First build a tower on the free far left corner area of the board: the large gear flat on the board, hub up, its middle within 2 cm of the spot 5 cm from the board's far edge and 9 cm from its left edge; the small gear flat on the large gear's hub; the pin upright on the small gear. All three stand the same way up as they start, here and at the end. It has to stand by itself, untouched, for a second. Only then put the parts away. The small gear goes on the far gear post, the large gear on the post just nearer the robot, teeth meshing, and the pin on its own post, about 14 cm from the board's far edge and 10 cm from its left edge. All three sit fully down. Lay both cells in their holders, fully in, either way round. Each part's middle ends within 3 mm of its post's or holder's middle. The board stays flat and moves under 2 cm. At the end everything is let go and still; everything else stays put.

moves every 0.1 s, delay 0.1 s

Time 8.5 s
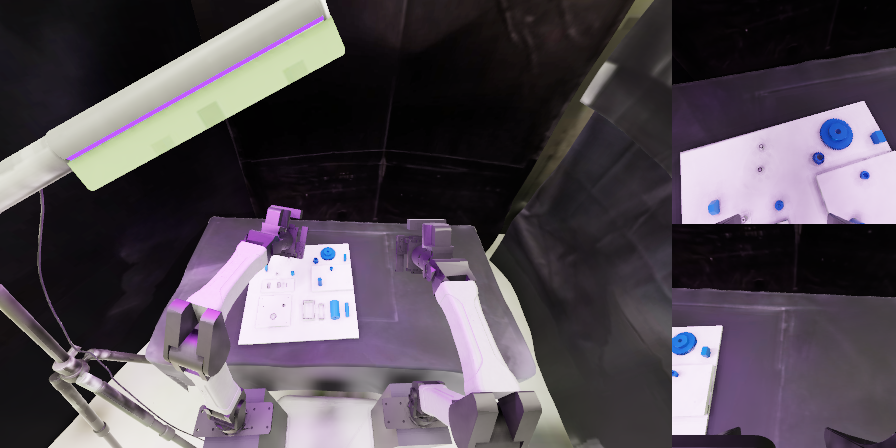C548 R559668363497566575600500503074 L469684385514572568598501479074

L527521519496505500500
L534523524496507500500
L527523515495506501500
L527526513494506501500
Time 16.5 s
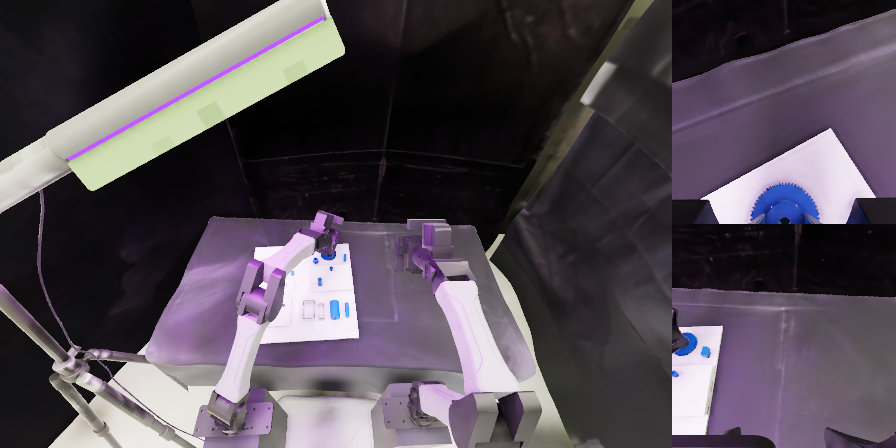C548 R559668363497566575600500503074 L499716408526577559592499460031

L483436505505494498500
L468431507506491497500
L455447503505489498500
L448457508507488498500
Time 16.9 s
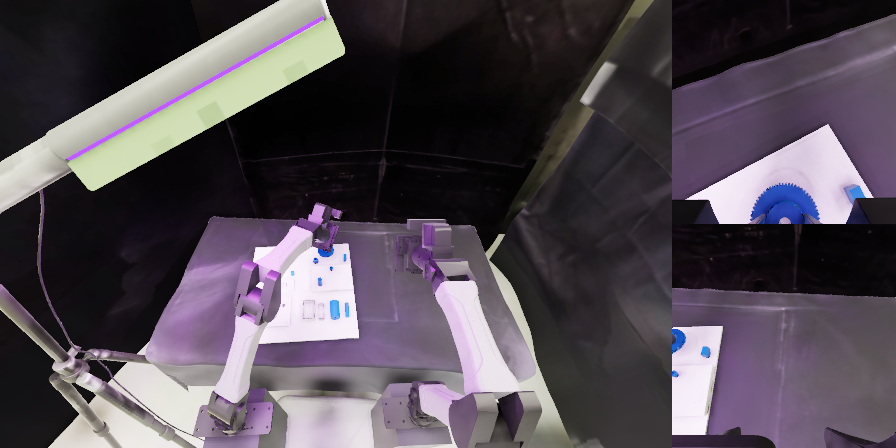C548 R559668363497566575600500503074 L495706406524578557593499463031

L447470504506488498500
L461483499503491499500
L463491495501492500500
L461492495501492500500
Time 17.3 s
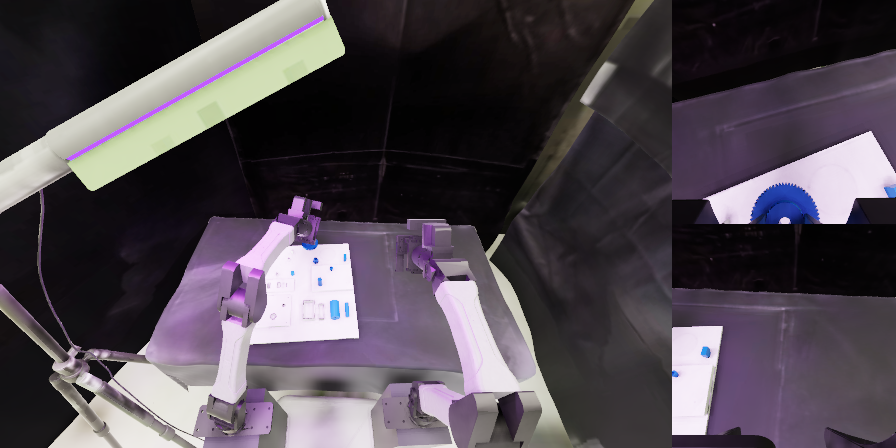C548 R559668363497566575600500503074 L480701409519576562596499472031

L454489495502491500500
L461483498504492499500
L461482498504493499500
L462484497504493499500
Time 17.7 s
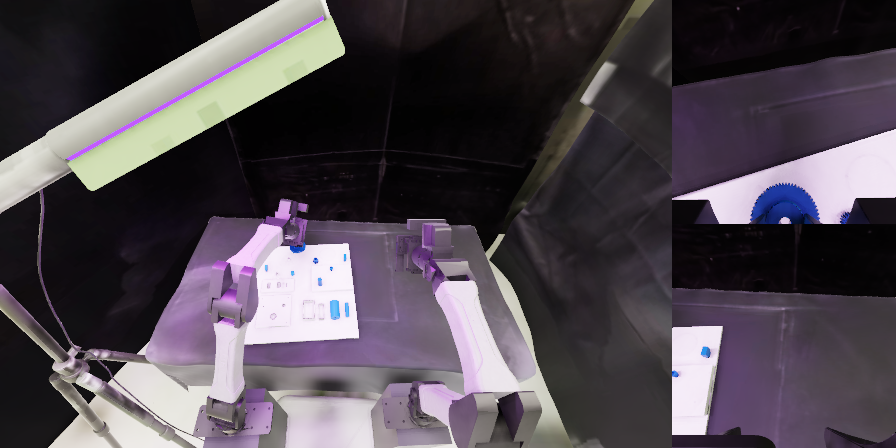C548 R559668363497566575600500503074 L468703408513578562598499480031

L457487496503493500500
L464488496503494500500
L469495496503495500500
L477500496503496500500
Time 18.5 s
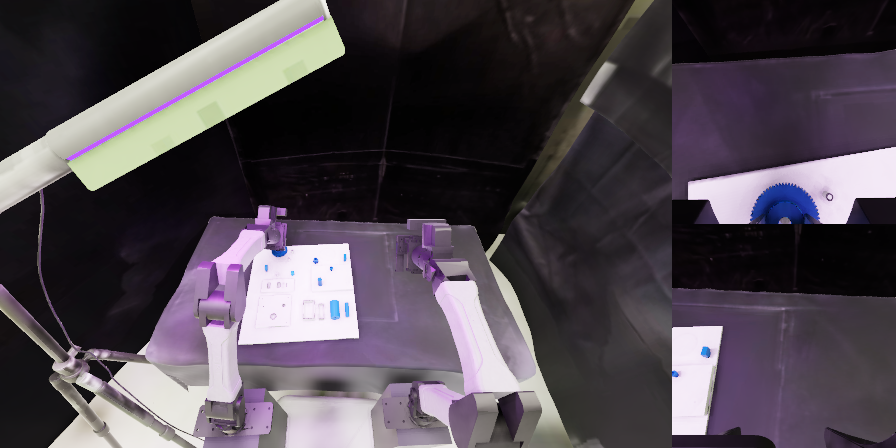C548 R559668363497566575600500503074 L450710407505578563600499493031

L493497497503499500500
L495498496
L495497497
L495498498
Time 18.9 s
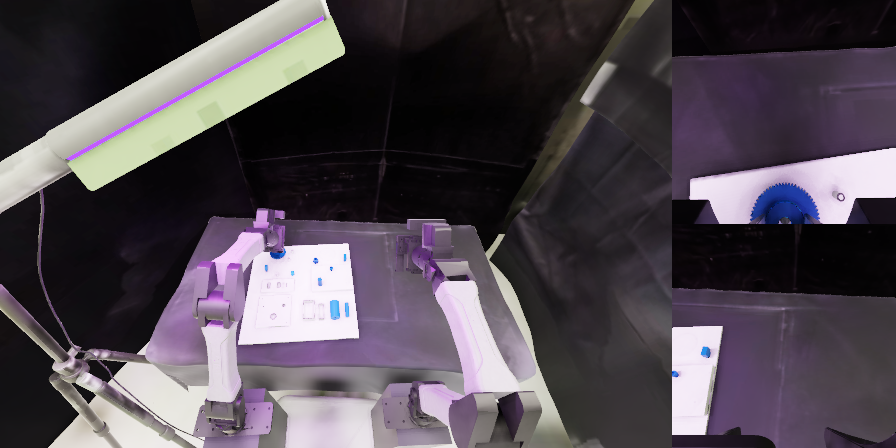C548 R559668363497566575600500503074 L448712407505577563600499494031

L495501496
L495501496501499500500
L495499496
L495497497
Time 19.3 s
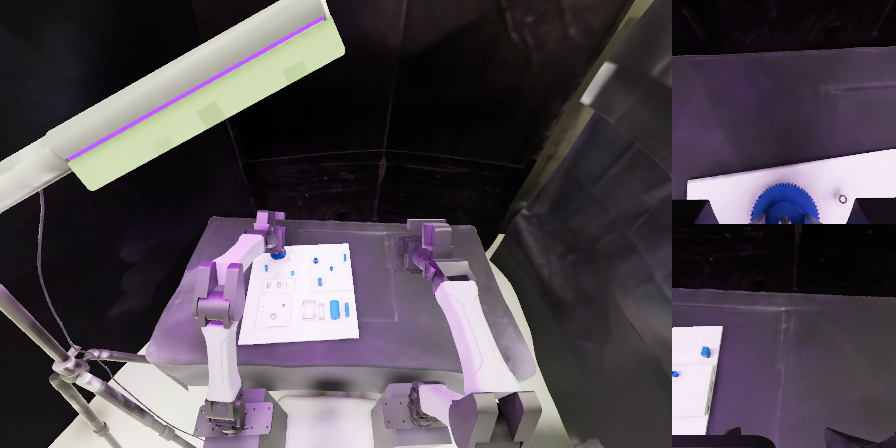C548 R559668363497566575600500503074 L448713407505577564600499494031

L495497496
L495497496
L495495497
L497491500
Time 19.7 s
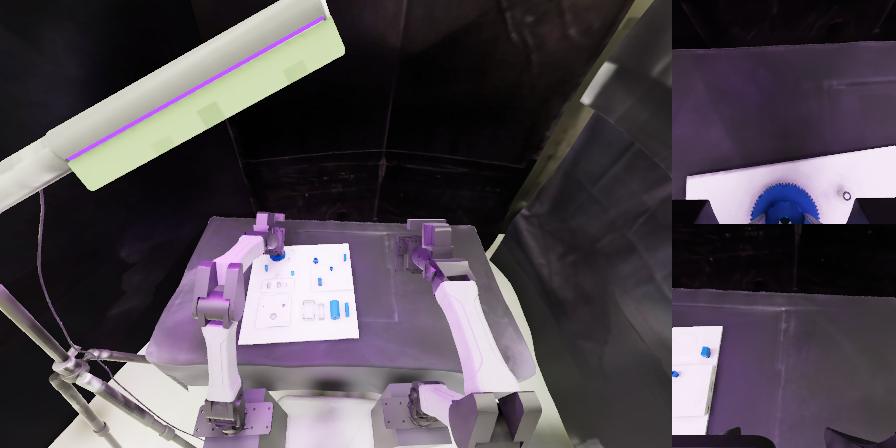C548 R559668363497566575600500503074 L448715406504578563600499494031

L499489501
L500490501
L500494501
hold
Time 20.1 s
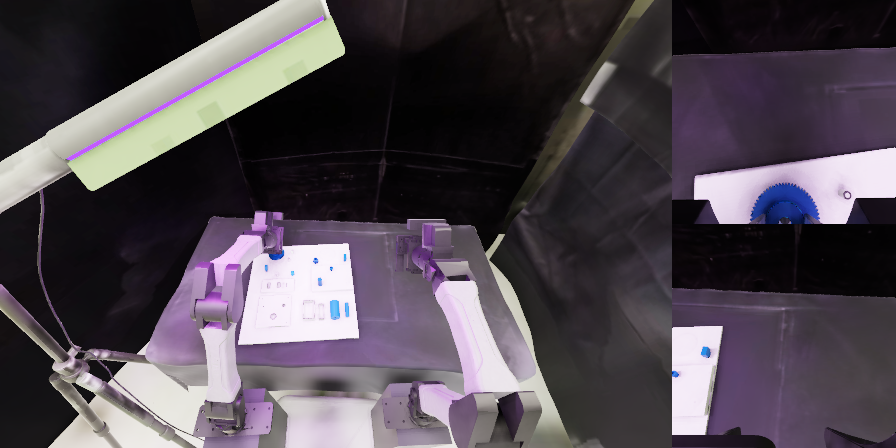C548 R559668363497566575600500503074 L447712407504576565600499495031

L500503500
L500503500
L500503500
L500502500
L500502500
L500502500
L500502500
L500502500
L500502500
L499505500
L498507500
L499509499
L499512498
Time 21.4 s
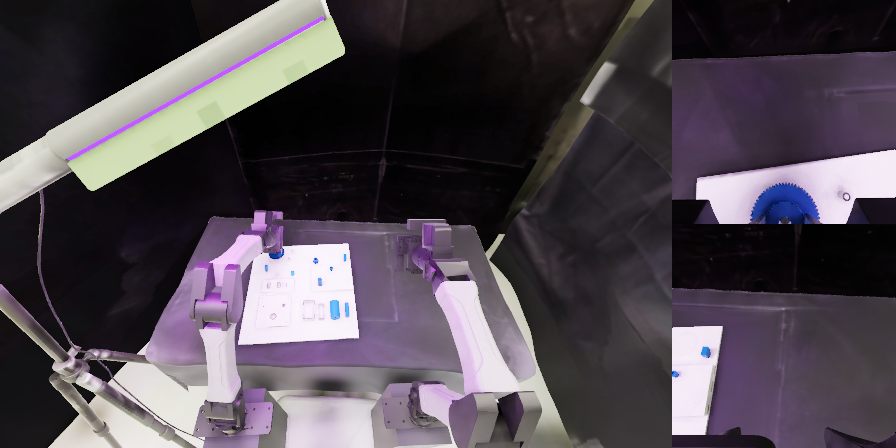C548 R559668363497566575600500503074 L447712407504575566600499495031

L499514497
L500513498
L500512498
L500513498
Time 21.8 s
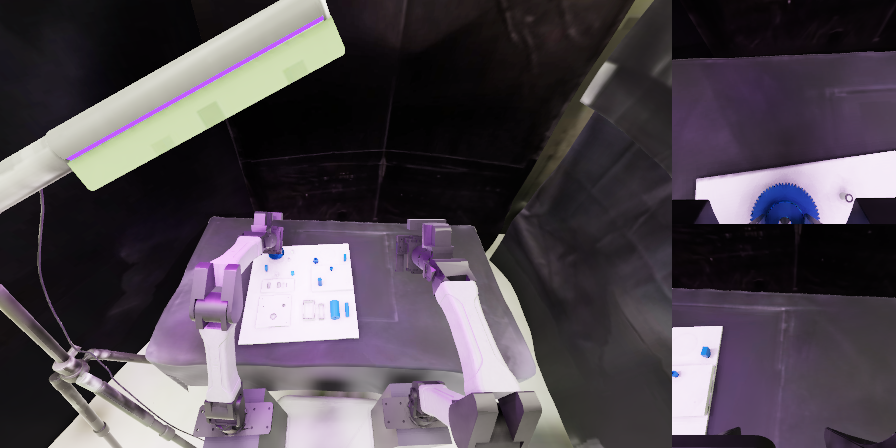C548 R559668363497566575600500503074 L447713407504575566600499495031

L499513497
L499513497
L499513497
L500512498
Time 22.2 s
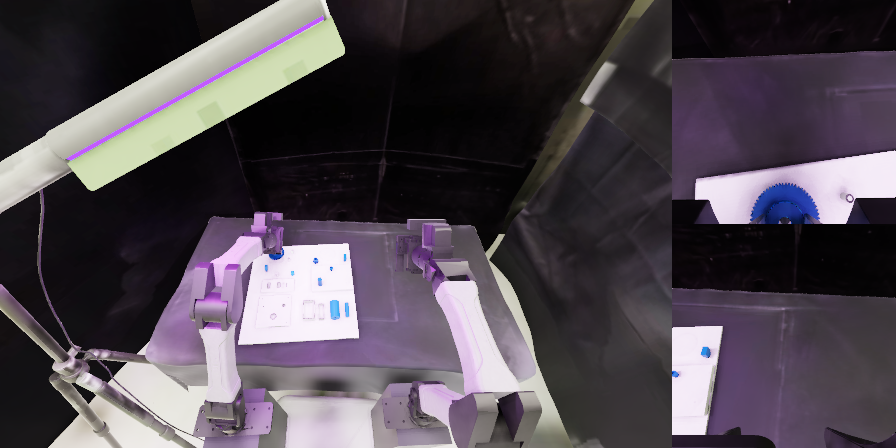C548 R559668363497566575600500503074 L447713407504575566600499495031

L500511498
L500511498
L500510498
L500508498
L500504499
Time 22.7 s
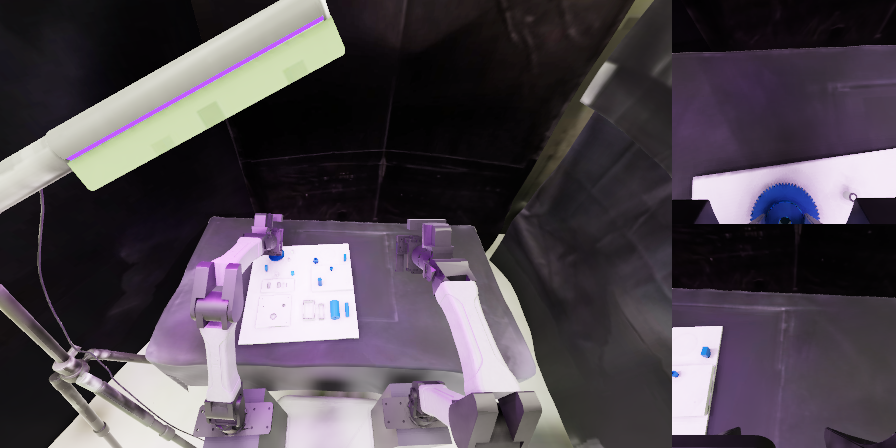C548 R559668363497566575600500503074 L446715406504576565600499495031

hold
hold
hold
hold
L500499500501499500515
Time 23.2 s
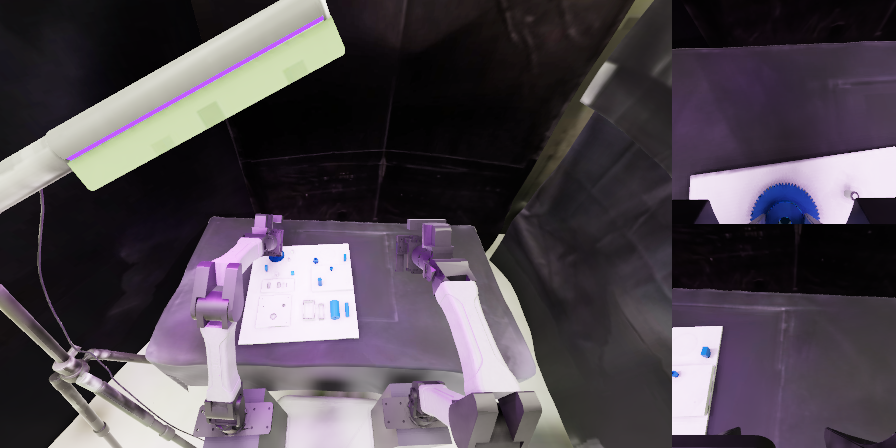C548 R559668363497566575600500503074 L446716406504576565600499495031

L500499500500499500515
L500499499500499500511
hold
hold
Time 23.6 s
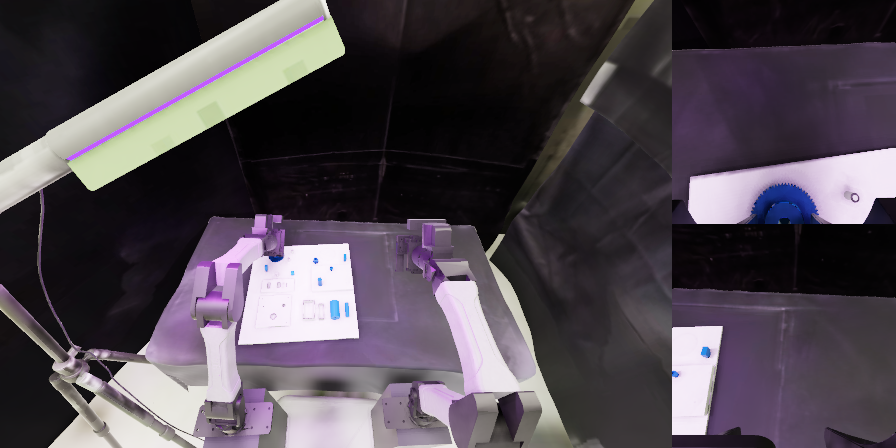C548 R559668363497566575600500503074 L446716407504576565600499495045

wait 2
L501491501502500500500
L501483502503500499500
L502468501503501499500
L504453501503503499500
L519439503505506500500
L534428506509509499500
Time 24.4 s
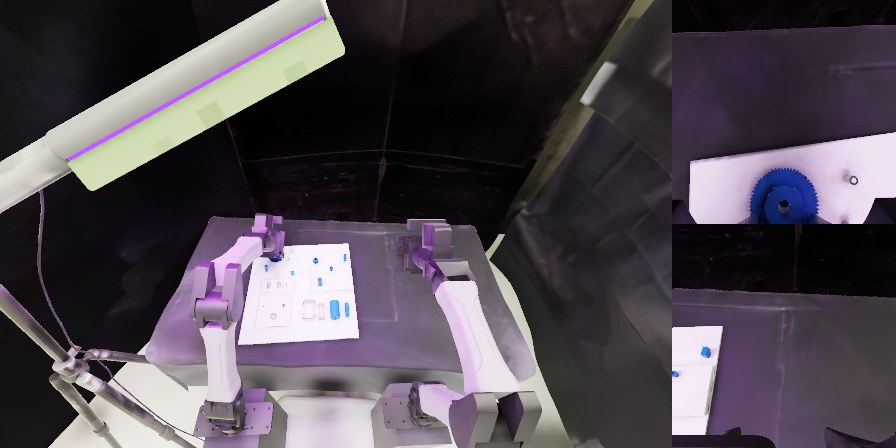C548 R559668363497566575600500503074 L446716403504580559600499495045

L531436509511508499500
L539453505510510499500
L541471500507510499500
L545482495505511499500
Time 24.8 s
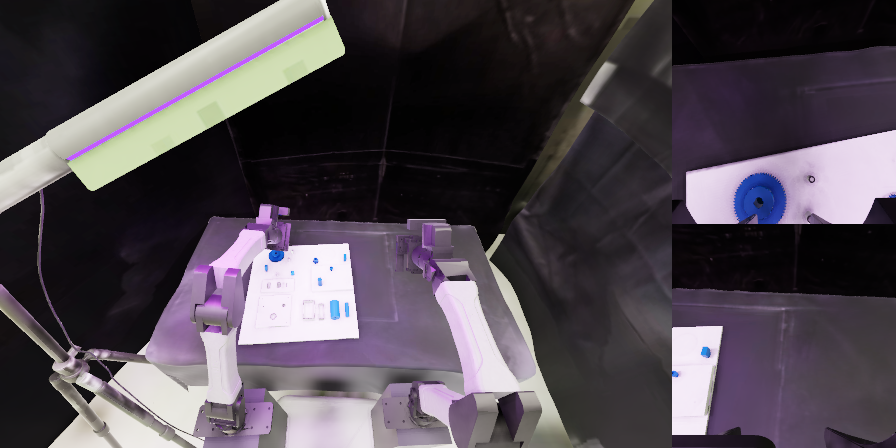C548 R559668363497566575600500503074 L456704403509578562599499487045

L550485492504511500485
L550488491503511500485
L548489490503510499500
L532489494503507499500
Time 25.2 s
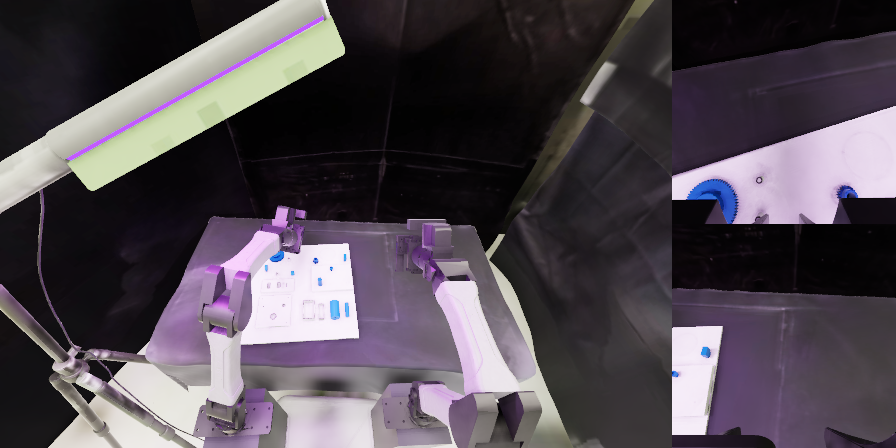C548 R559668363497566575600500503074 L471704400516578561597499475032

L527494495503506499500
L525497496503505499500
L526499495502505500500
L527500493501505500500
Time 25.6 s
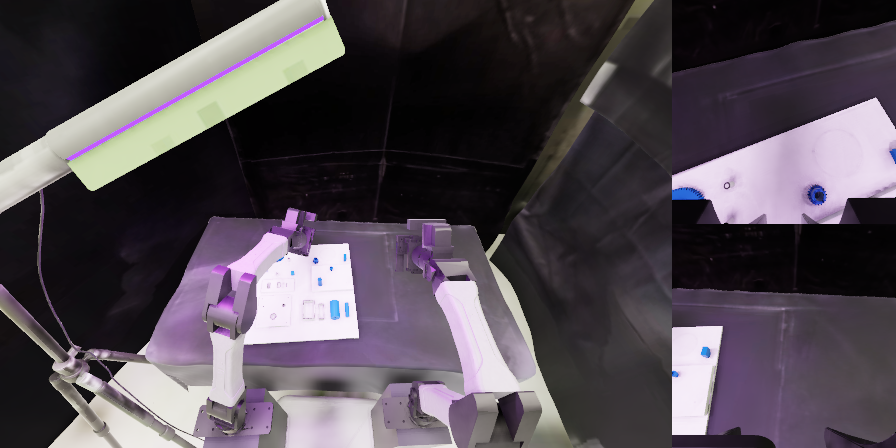C548 R559668363497566575600500503074 L477705399519577560596499471030

L523501495501504500500
L515501498
L509504500
L507507501
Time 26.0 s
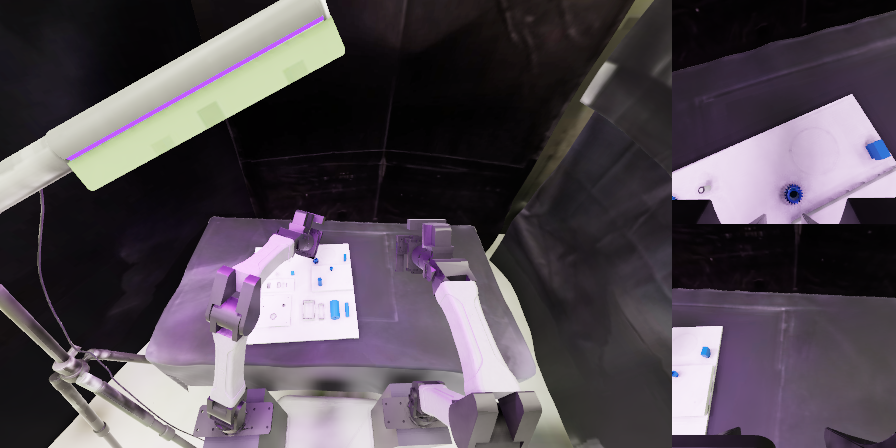C548 R559668363497566575600500503074 L483705397522577560594499467030

L507511500501501500500
L508513498
L508514497
L508513498
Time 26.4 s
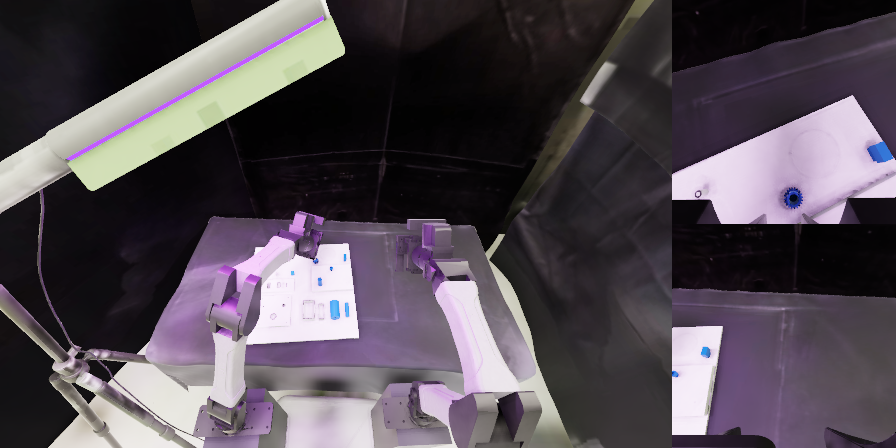C548 R559668363497566575600500503074 L483707397522576561594499466030

L508511498
L506509498
L506507499
L506505500
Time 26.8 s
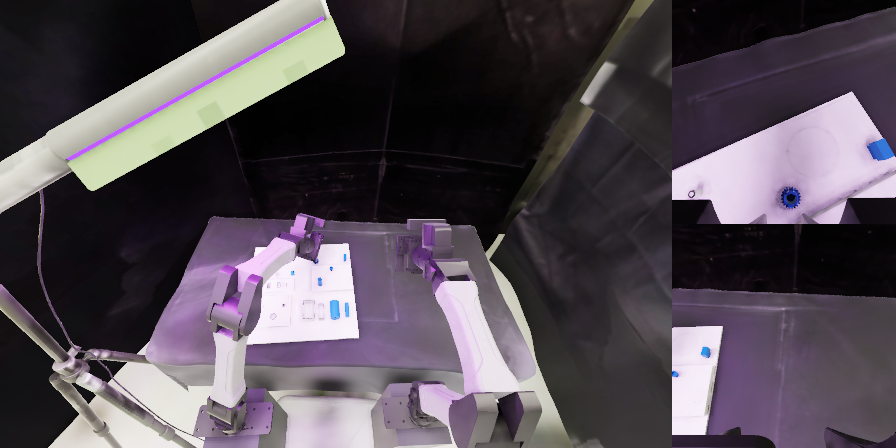C548 R559668363497566575600500503074 L484708397522576560594499466030

L506505500
L506505500
L505504500
L502503500
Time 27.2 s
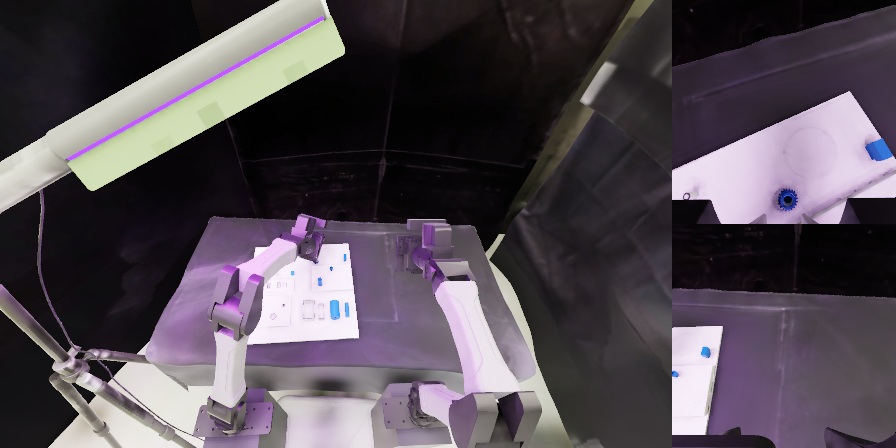C548 R559668363497566575600500503074 L485709397523577560594499465030

hold
hold
hold
hold
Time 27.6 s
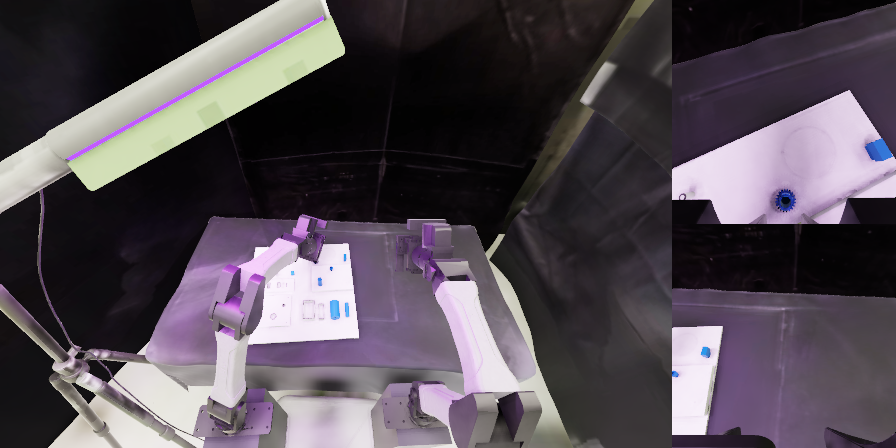C548 R559668363497566575600500503074 L485710397522577560594499466030

L502501503
L504504505501501499500
L505506508502501499500
L505505508502501498500
L504502505
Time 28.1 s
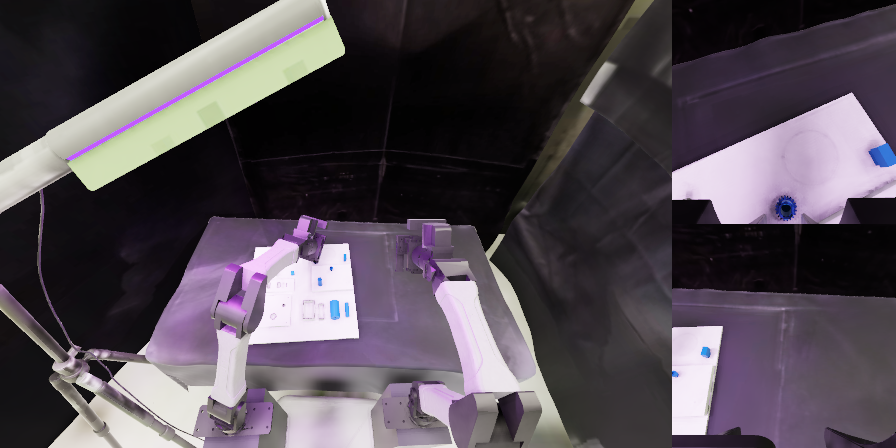C548 R559668363497566575600500503074 L486712398523576561594500466030

L504503503
L504504503
L503503503
L503504502
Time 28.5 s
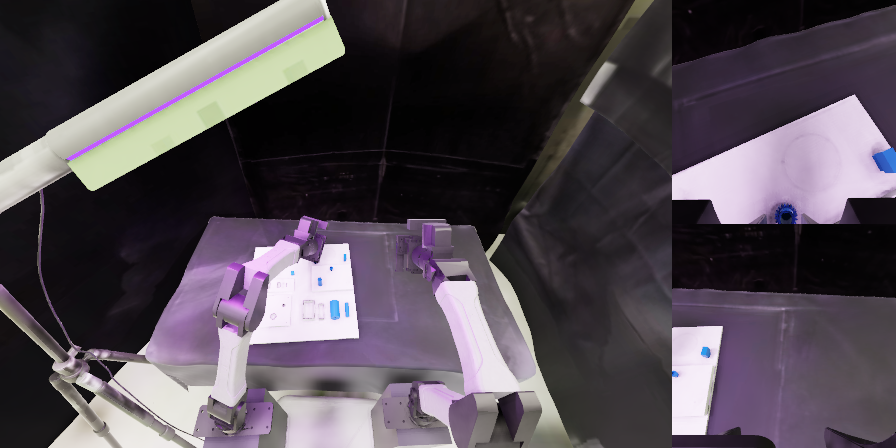C548 R559668363497566575600500503074 L486713399523575562594499466030

L503504501
L502504500
L502505499499501500500
L501505498
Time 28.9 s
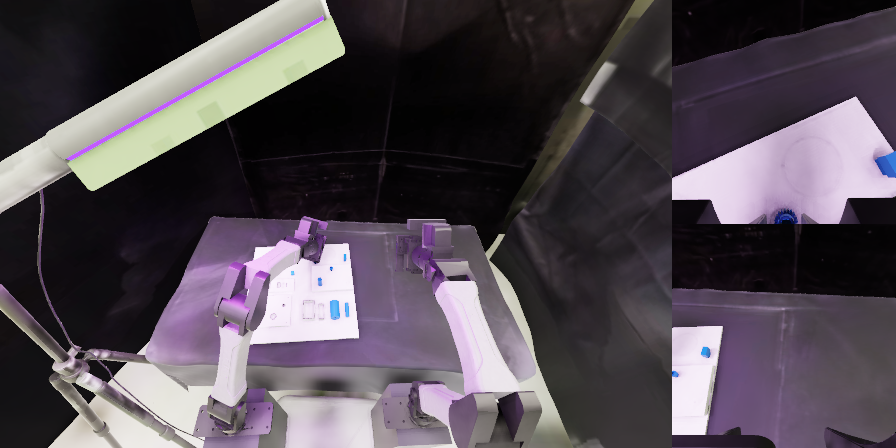C548 R559668363497566575600500503074 L487714400523575562594499466030

L501503498
L501501498
L501500498
L501500498
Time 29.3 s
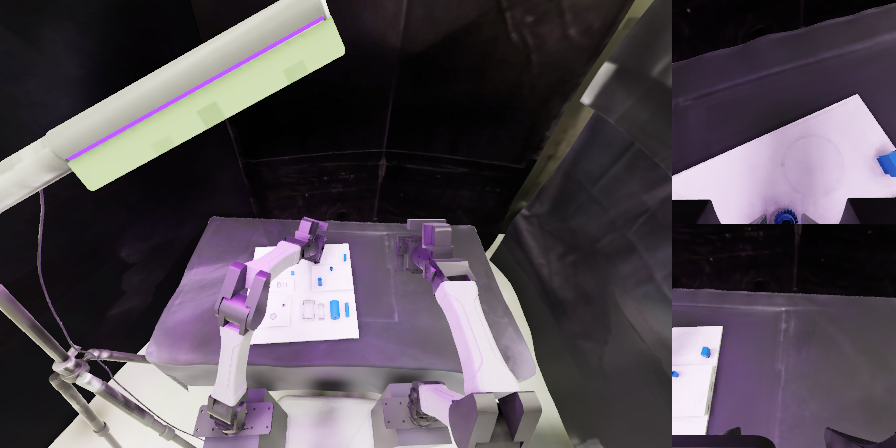C548 R559668363497566575600500503074 L486715400523575562594499466030

L501500498
L501500499
L501500499
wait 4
L501499500500500500479
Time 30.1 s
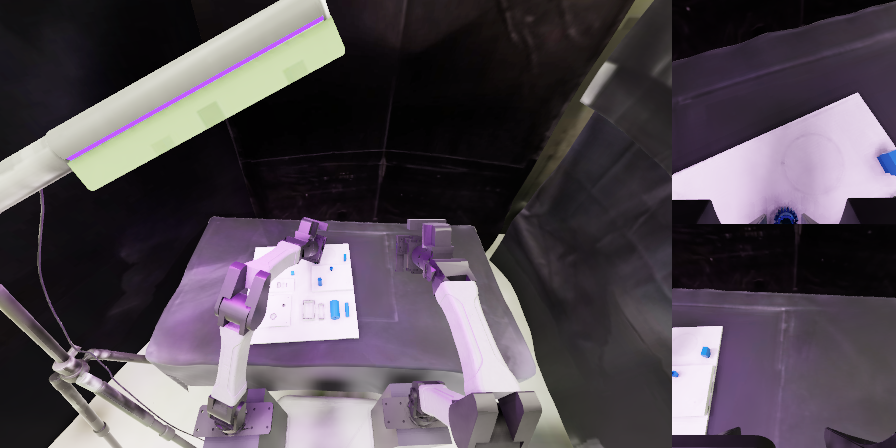C548 R559668363497566575600500503074 L486715400523575562594499466030

L501499500500500500479
L501499501500500500492
hold
hold
